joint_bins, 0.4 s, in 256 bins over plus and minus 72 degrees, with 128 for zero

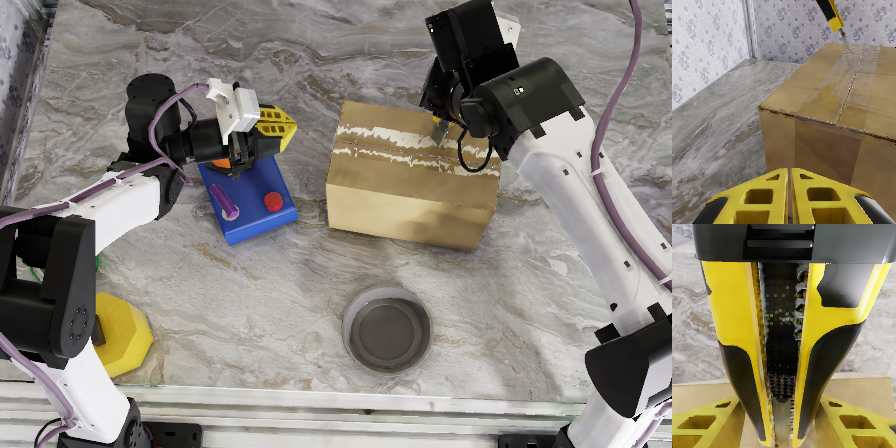R joints 27 107 108 -58 15 39, 434 -124 245, 59 2 -81, -22 -96 -18, 35. L joints -9 109 58 33 65 18, 421 95 170, 28 -95 -14, -96 -28 0, 0. Camera -3 -5 935, 35 3 -94, 4 -100 -2

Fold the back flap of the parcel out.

130 125 120 132 131 132 0 128 128 128 128 128 128 0
